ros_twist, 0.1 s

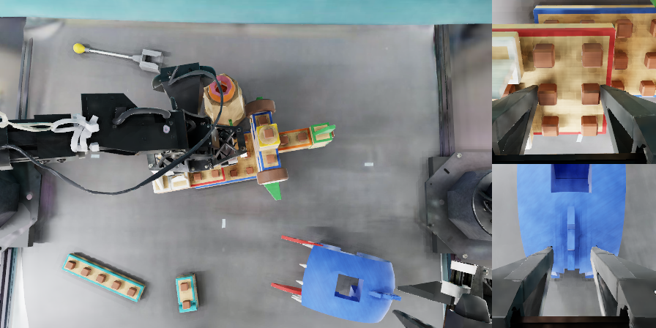R -143 -253 198, 12 52 -85, 98 -21 1, 27. L 75 54 84, 0 0 -100, 20 -98 0, 45. Camera -13 -23 721, 12 0 -99, 2 -100 0

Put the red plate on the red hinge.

right_twist: {linear: {x: 0.000, y: 0.000, z: 0.000}, angular: {x: 0.00, y: 0.00, z: 0.00}}
right_gripper: {position: 0.027}
left_twist: {linear: {x: -0.008, y: 0.014, z: -0.040}, angular: {x: 0.04, y: 0.00, z: 0.01}}
left_gripper: {position: 0.000}
